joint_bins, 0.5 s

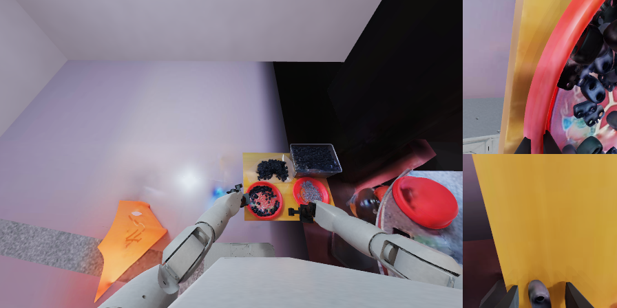R joints -15 -39 68 51 13 -13 31, 329 -379 16, -1 0 -100, 99 -10 -1, 30. L joints 14 2 -43 -36 67 33 -12, 411 -34 28, 6 -37 -93, 17 -91 38, 7. Torso joints -169. Base. Camera 161 59 1106, 49 0 -87, 0 -100 0

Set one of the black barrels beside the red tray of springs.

128 127 128 132 128 125 129 88 129 127 127 131 127 127 129 109 128 128 128 128
